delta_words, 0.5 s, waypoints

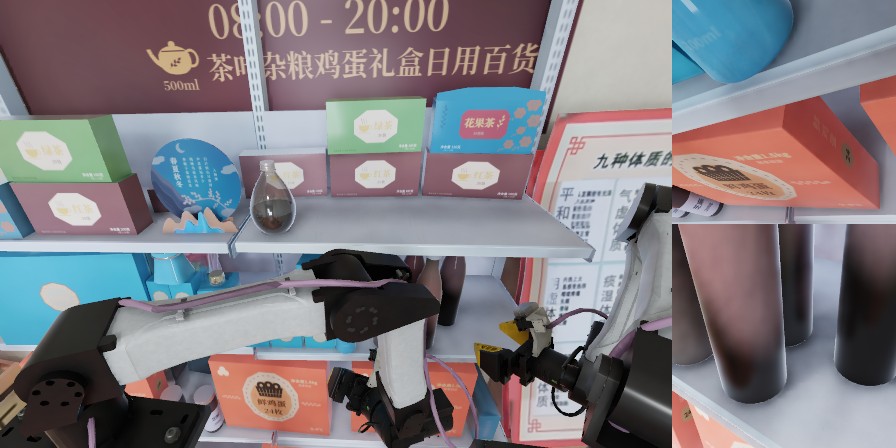R 301 499 437, -55 22 81, 83 2 56, 86. L 28 620 434, -32 46 83, 86 51 5, 86. Camera 311, -1 47 88, 100 3 0

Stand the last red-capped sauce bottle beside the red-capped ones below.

done
